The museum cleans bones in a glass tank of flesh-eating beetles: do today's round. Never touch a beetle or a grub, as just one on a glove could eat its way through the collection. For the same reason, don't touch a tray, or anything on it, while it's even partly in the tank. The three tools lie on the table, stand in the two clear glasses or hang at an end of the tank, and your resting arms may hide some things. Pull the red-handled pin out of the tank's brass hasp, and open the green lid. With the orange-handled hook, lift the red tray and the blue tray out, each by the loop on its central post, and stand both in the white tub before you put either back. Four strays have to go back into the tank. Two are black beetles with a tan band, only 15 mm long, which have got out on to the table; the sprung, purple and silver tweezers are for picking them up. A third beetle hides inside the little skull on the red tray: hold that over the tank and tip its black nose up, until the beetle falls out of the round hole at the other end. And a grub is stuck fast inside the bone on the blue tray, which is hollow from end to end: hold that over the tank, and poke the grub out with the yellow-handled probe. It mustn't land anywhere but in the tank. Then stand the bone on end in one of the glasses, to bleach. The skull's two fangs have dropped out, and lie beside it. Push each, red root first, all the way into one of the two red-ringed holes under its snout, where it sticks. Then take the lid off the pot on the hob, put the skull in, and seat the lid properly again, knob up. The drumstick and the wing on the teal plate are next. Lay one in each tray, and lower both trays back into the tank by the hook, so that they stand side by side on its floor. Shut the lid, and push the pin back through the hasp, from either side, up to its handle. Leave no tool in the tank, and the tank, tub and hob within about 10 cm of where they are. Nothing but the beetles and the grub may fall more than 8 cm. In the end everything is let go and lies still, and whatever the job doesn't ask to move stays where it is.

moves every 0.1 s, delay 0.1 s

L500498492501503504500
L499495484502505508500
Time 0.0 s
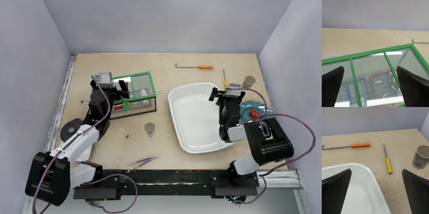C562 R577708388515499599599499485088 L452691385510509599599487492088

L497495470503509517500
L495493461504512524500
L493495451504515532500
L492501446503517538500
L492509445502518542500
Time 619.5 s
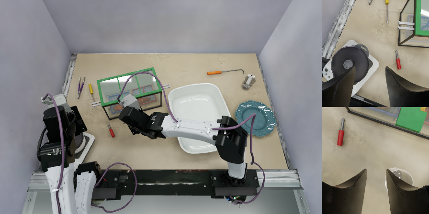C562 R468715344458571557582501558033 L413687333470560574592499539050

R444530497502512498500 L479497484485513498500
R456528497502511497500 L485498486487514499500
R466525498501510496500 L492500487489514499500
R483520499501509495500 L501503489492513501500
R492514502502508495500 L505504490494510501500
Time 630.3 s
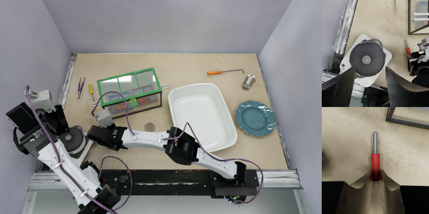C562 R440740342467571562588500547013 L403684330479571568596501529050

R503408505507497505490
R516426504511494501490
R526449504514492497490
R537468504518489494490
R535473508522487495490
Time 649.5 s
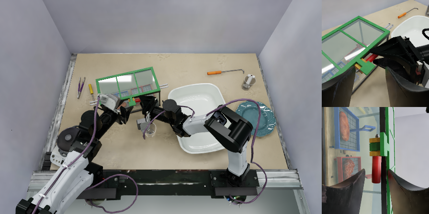C562 R476710370410517541494404526039 L466690357554509584584500446050

R536482483505499502500
R531480488505499503500
R526485490504498503500
R517491492503498502500
R511494493503498502500
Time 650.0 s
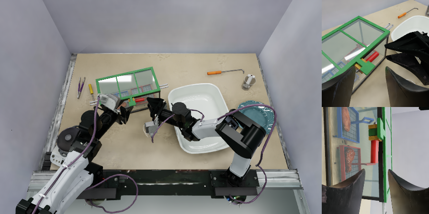C562 R485707366411516542495403525039 L466690357554509584584500446050

R505498498501499501500
R501501502498500501500
R501502502
R501502502
R503503502
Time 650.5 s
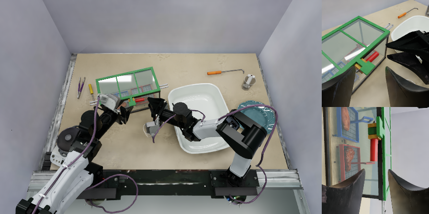C562 R486707366410515542495403524039 L466690357554509584584500446050

R504504501
R504503501
R503503501
R504504501
R504504501
R504504501
R504503501
R504504501
R504504501
R504503501
R521504497494504502500 L492502493495499501500
R537505493490508503500 L485503486491498503500
R552504485484514506500 L471504479484495505500
R560495481480519510500 L463507475478493507500
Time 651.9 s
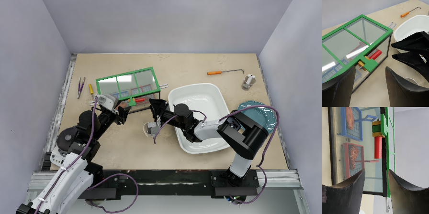C562 R489709364411517543496404529039 L463688356550510586586500449050

R567490484476525513500 L456518471470491510500
R573495487473529514500 L453531467463491511500
R577504488469532513500 L450535461458491512500
R578513487466532512500 L448537456456491511500
R575511488466531513500 L454533454458492509500
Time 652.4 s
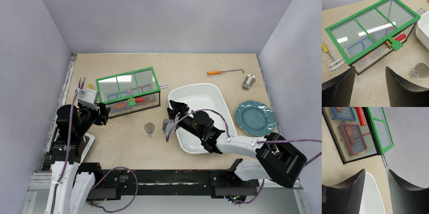C562 R511699358423514562523415547039 L441684350529535589595499470050

R572507488467530513500 L462530453461495506500
R570513486467529512500 L476526458468498504500
R569517484466528510500 L484521465475500503500
R568517481465526511500 L497517474483503501500
R567518477464525511500 L504513481488504499500
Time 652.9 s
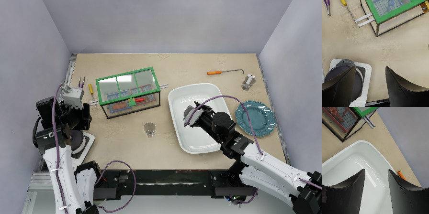C562 R535691355443522579555438556039 L424690340511567574599500484050

R568519473464525512500 L504506491494503499500
R566519470463525513500 L502500498498502500500
R563521469463523513500
R558524469461522514500 L502499499
R550522468464518514500 L502500499
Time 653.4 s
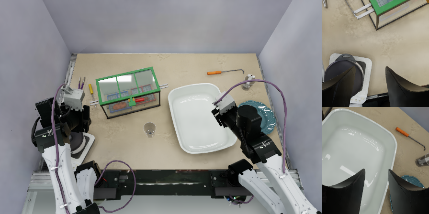C562 R564688350470541586583467544039 L423691338512570571599501483050

R542519467467514514500 L502500499
R531516469471510514500 L502501499
R524512471476507514500 L502501498
R511510477482502513500 L502501498
R504509481486499511500 L502501498
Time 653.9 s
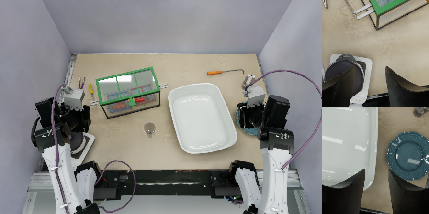C562 R585689343488564576597490524039 L423691338511570571599501483050

R495508486491497508500 L502501499
R491506489495495506500 L502501499
R492504493497497504500 L502501498
R495503496498499503500 L502500498
R496502497 L502500498
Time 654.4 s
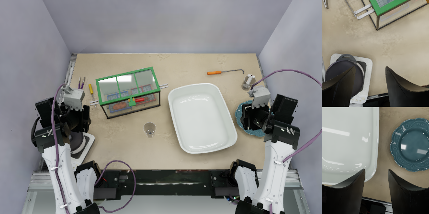C562 R587691340485570570597498523039 L423691338511570571598502483050

R497502497 L502501498
R497503497 L503501498
R497503497 L503501498
R497504497 L503501498
R497504497 L503502498
R497504497 L503501498
R497504497 L503501498
R497504497 L503502498
R497504497 L503501498
R496503498 L503501498
R496503498 L503502498
R497503499 L503502498
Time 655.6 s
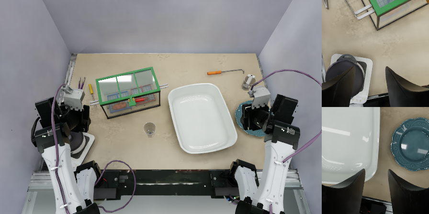C562 R587690340485570569597498523039 L423690338511569571598502483050

R497502499 L503501498
R498502499 L503502498
R497502499 L503502498
R497502499 L503502498
R497502499 L503502498
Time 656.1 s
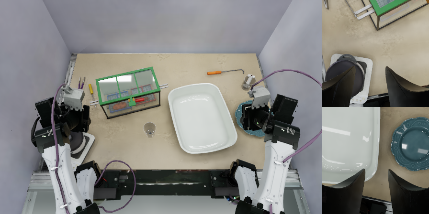C562 R587690340485570569597498523039 L423690338511569571598502483050

R498502499 L503502498
R498502499 L502502498
R497502499 L502501498
R497502500 L502501498
R497502499 L503501498
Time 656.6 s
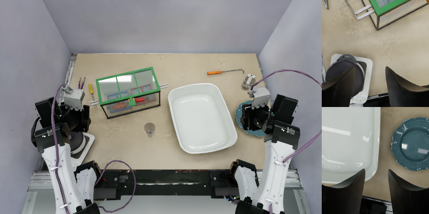C562 R586690339485571569597499523039 L423690338511569571598502483050

R498502499 L503501498
R498502499 L502501498
R498502500 L502501498
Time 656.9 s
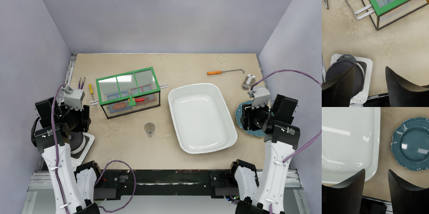C562 R586690339485571569597499523039 L423690338511569571598502483050

R497502500 L502501498
R498502500 L503501498
R498502499 L503501498
R498502499 L502501498
R497502500 L502501498
R498502500 L502501498
done
